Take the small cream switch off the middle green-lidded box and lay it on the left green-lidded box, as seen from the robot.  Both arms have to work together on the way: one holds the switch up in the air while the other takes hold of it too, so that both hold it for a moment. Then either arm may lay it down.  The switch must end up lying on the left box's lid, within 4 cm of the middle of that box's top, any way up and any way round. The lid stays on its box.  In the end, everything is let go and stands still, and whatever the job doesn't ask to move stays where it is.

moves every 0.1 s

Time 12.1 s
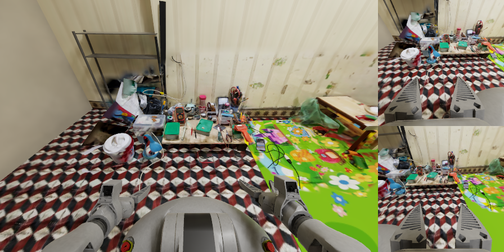C539 R570644330497560580600504501119e554585180 L438649327499564577600502500118e435581177 E500539

B505500500
B510499501
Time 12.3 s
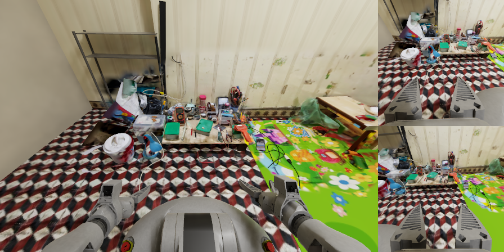C539 R570644330497560580600504501119e554585181 L438649327499564577600502500118e435581177 E500539

B515499502
B519498503
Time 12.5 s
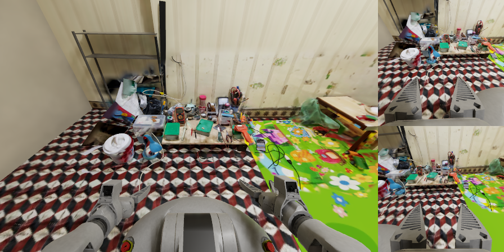C539 R570644330497560580600504501119e554585180 L438649327499564577600502500118e435581177 E500539

B521498503
B521498502
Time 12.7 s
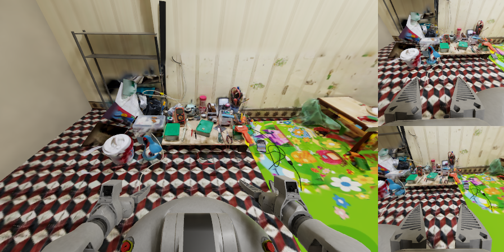C539 R570644330497560580600504501119e554585180 L438649327499564577600502500118e435581177 E500539

B521497503
B522497503
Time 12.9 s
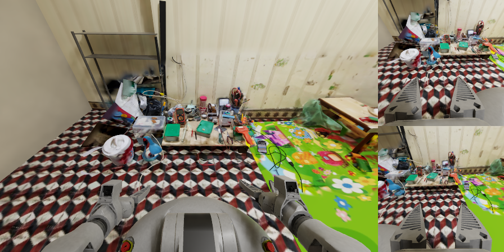C539 R570644330497560580600504501119e554585180 L438649327499564577600502500118e435581177 E500539

B522497503
B522497503
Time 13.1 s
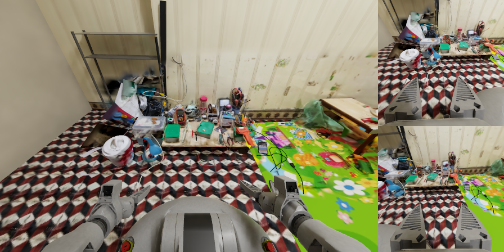C539 R570644330497560580600504501119e554585180 L438649327499564577600502500118e435581177 E500539

B522497503
B522497503
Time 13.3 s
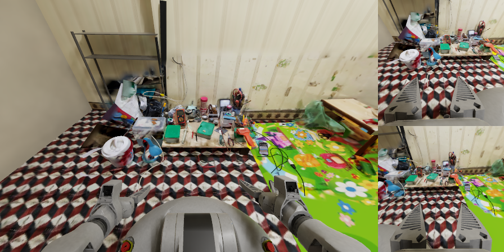C539 R570644330497560580600504501119e554585180 L438649327499564577600502500118e435581177 E500539

B522497503
B522497503
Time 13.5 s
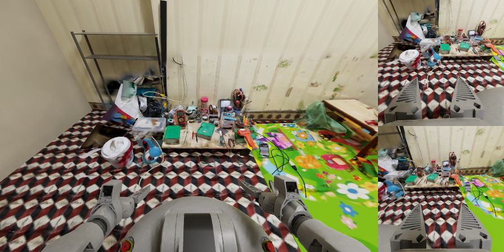C539 R570644330497560580600504501119e554585180 L438649327499564577600502500118e435581177 E500539

B522497503
B521497503
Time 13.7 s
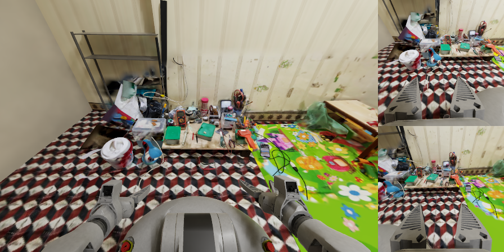C539 R570644330497560580600504501119e554585180 L438649327499564577600502500118e435581177 E500539

B521497503
B521497503
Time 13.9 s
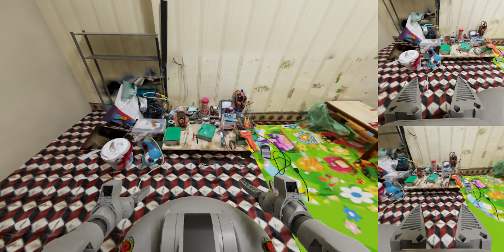C539 R570644330497560580600504501119e554585180 L438649327499564577600502500118e435581177 E500539

B522497504
B522497504
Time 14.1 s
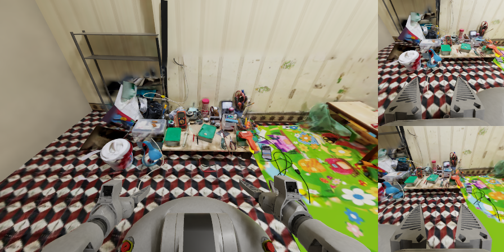C539 R570644330497560580600504501119e554585180 L438649327499564577600502500118e435581177 E500539

B522497503
B522497503
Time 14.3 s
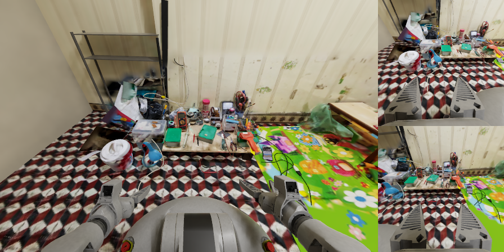C539 R570644330497560580600504501119e554585180 L438649327499564577600502500118e435581177 E500539

B522497503
B522497503
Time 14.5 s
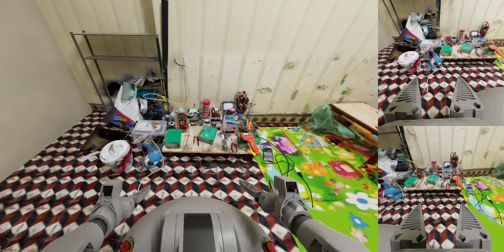C539 R570644330497560580600504501119e554585180 L438649327499564577600502500118e435581177 E500539

B522497503
B522497503
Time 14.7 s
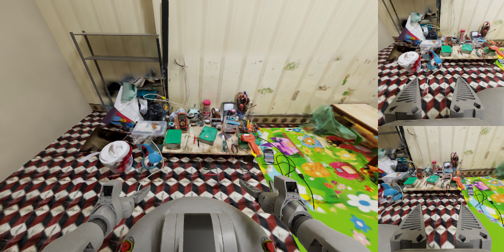C539 R570644330497560580600504501119e554585180 L438649327499564577600502500118e435581177 E500539

B521497503
B521497503
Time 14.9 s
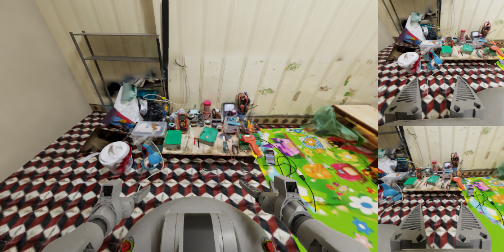C539 R570644330497560580600504501119e554585180 L438649327499564577600502500118e435581177 E500539

B521497503
B522497504
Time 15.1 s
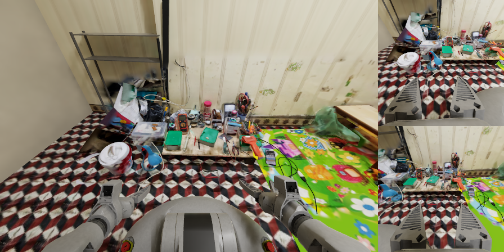C539 R570644330497560580600504501119e554585180 L438649327499564577600502500118e435581177 E500539

B522497503
B522497503
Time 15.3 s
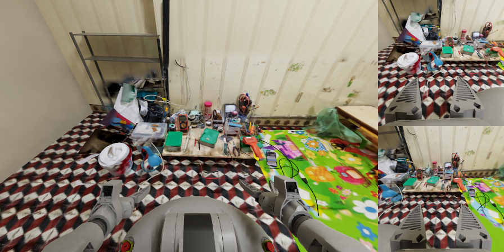C539 R570644330497560580600504501119e554585180 L438649327499564577600502500118e435581177 E500539

B522497503
B522497503
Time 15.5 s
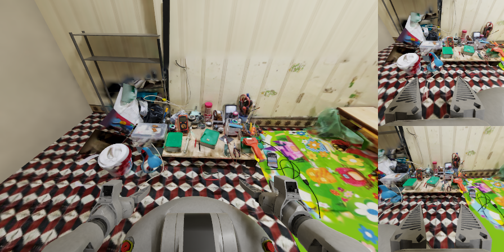C539 R570644330497560580600504501119e554585180 L438649327499564577600502500118e435581177 E500539

B522497503
B522497503
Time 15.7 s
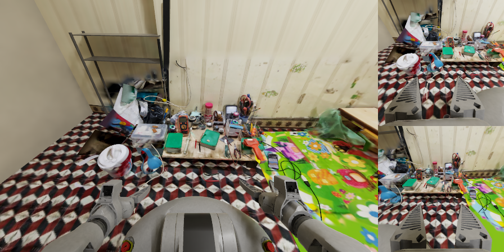C539 R570644330497560580600504501119e554585180 L438649327499564577600502500118e435581177 E500539

B522497504
B521497503
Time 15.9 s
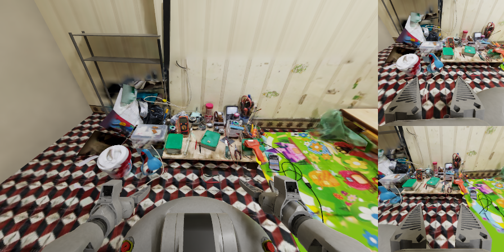C539 R570644330497560580600504501119e554585180 L438649327499564577600502500118e435581177 E500539

B521497503
B521497503
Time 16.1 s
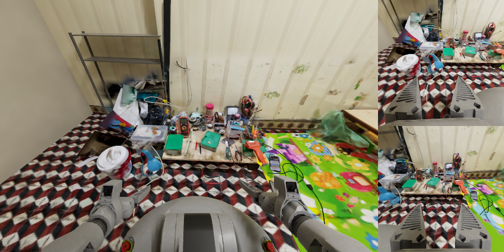C539 R570644330497560580600504501119e554585180 L438649327499564577600502500118e435581177 E500539

B522497503
B522497503
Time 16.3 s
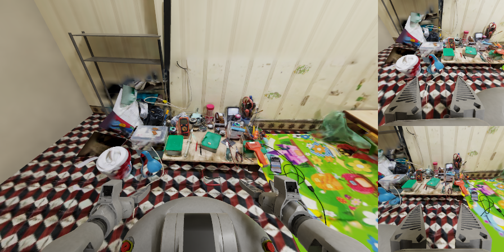C539 R570644330497560580600504501119e554585180 L438649327499564577600502500118e435581177 E500539

B522497503
B522497504
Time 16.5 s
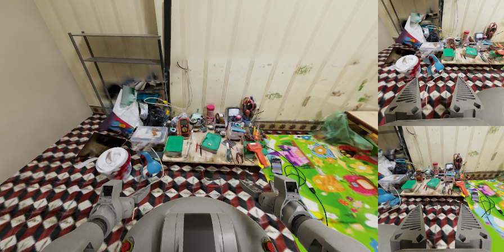C539 R570644330497560580600504501119e554585180 L438649327499564577600502500118e435581177 E500539

B522497504
B522497503
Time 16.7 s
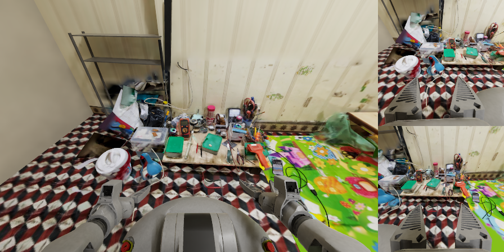C539 R570644330497560580600504501119e554585180 L438649327499564577600502500118e435581177 E500539

B522497503
B521496503
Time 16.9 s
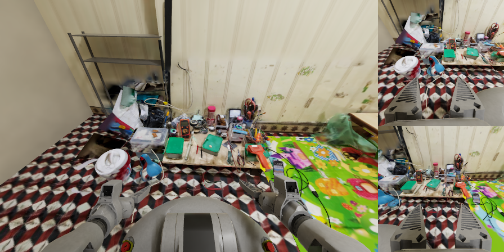C539 R570644330497560580600504501119e554585180 L438649327499564577600502500118e435581177 E500539

B521496503
B521497503
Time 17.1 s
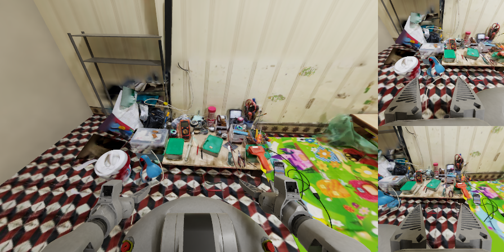C539 R570644330497560580600504501119e554585180 L438649327499564577600502500118e435581177 E500539

B522497503
B522497503
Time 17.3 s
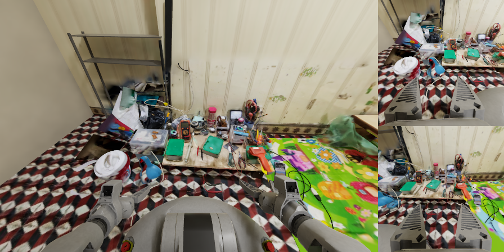C539 R570644330497560580600504501119e554585180 L438649327499564577600502500118e435581177 E500539

B522497503
B522497503
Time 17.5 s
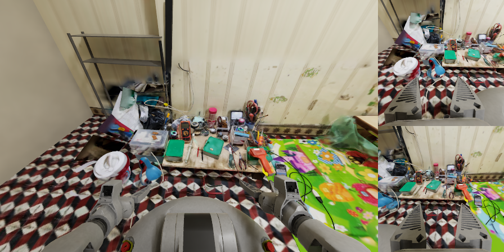C539 R570644330497560580600504501119e554585180 L438649327499564577600502500118e435581177 E500539

B522497503
B522497504
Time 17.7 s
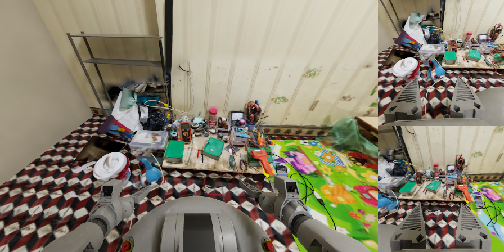C539 R570644330497560580600504501119e554585180 L438649327499564577600502500118e435581177 E500539

B522497503
B522497503
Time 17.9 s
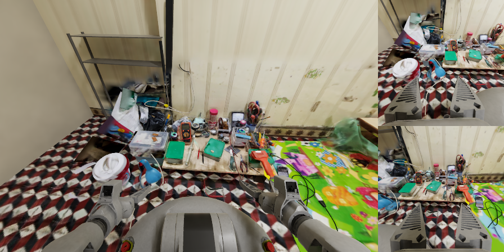C539 R570644330497560580600504501119e554585180 L438649327499564577600502500118e435581177 E500539

B521497503
B521497503
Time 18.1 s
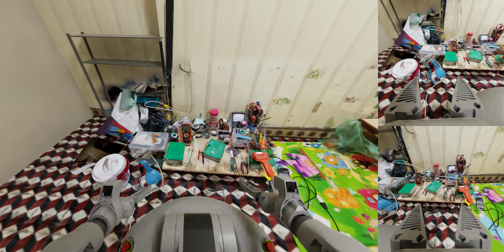C539 R570644330497560580600504501119e554585180 L438649327499564577600502500118e435581177 E500539

B521497503
B522497503
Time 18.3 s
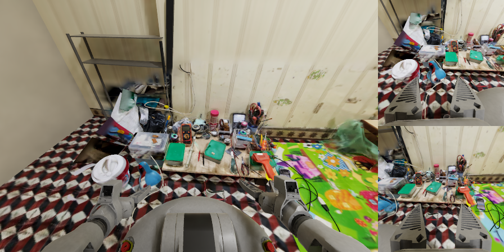C539 R570644330497560580600504501119e554585180 L438649327499564577600502500118e435581177 E500539

B522497504
B522497503
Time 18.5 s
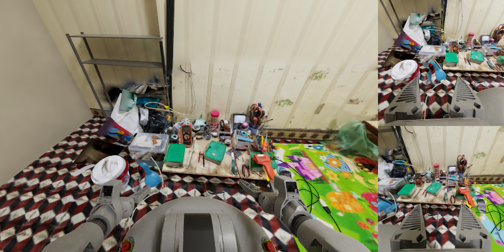C539 R570644330497560580600504501119e554585180 L438649327499564577600502500118e435581177 E500539

B522497503
B522497503
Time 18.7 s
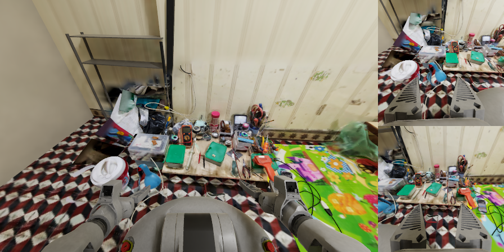C539 R570644330497560580600504501119e554585180 L438649327499564577600502500118e435581177 E500539

B522497503
B522497504
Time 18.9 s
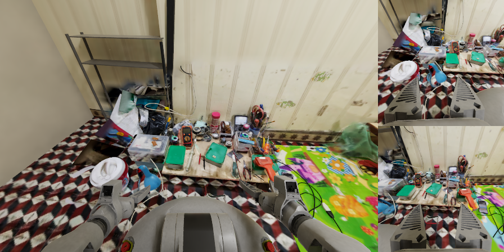C539 R570644330497560580600504501119e554585180 L438649327499564577600502500118e435581177 E500539

B521497504
B521497503
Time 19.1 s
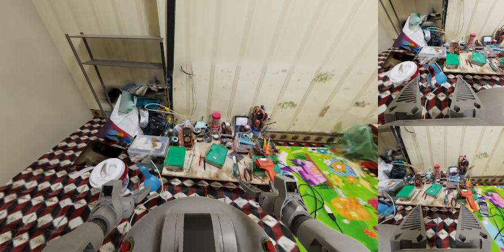C539 R570644330497560580600504501119e554585180 L438649327499564577600502500118e435581177 E500539

B521497503
B521497503
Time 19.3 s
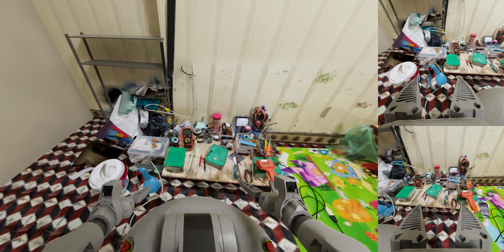C539 R570644330497560580600504501119e554585180 L438649327499564577600502500118e435581177 E500539

B522497503
B522498503
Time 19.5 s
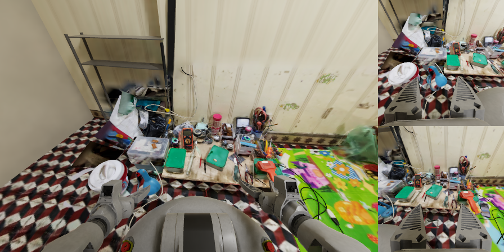C539 R570644330497560580600504501119e554585180 L438649327499564577600502500118e435581177 E500539

B522498503
B522498503
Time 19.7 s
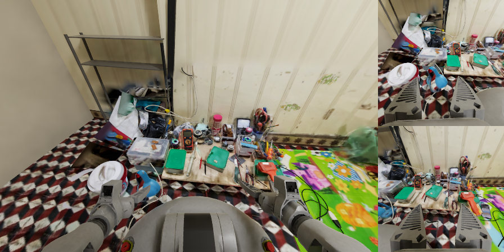C539 R570644330497560580600504501119e554585180 L438649327499564577600502500118e435581177 E500539

B522498504
B522498503
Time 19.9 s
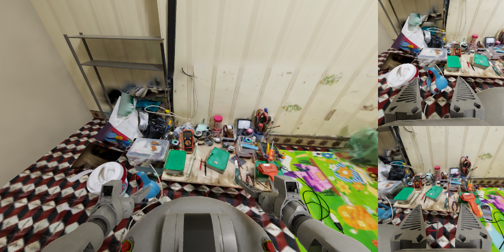C539 R570644330497560580600504501119e554585180 L438649327499564577600502500118e435581177 E500539

B522498503
B522498503
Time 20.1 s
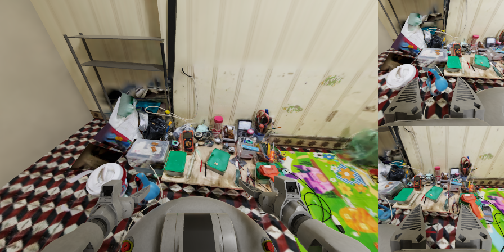C539 R570644330497560580600504501119e554585180 L438649327499564577600502500118e435581177 E500539

B522498504
B522499503
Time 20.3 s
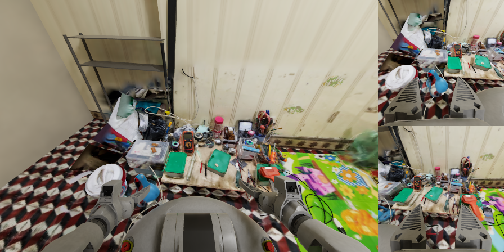C539 R570644330497560580600504501119e554585180 L438649327499564577600502500118e435581177 E500539

B522499503
B522499503
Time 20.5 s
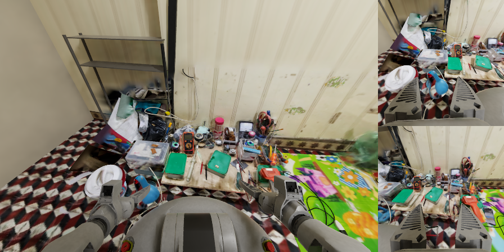C539 R570644330497560580600504501119e554585180 L438649327499564577600502500118e435581177 E500539

B522499503
B522499503
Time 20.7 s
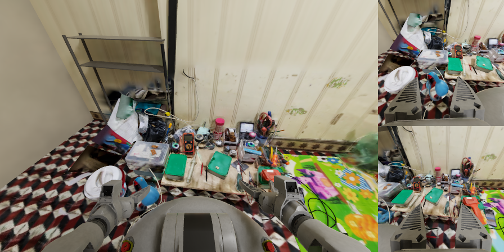C539 R570644330497560580600504501119e554585180 L438649327499564577600502500118e435581177 E500539

B522499503
B522499504
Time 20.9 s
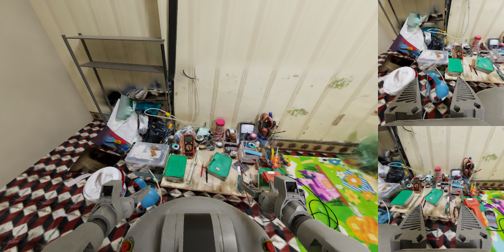C539 R570644330497560580600504501119e554585180 L438649327499564577600502500118e435581177 E500539

B522499504
B522500503
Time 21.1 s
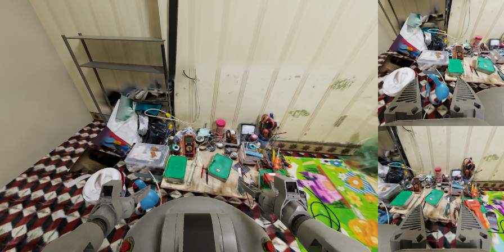C539 R570644330497560580600504501119e554585180 L438649327499564577600502500118e435581177 E500539

B522500503
B522500503
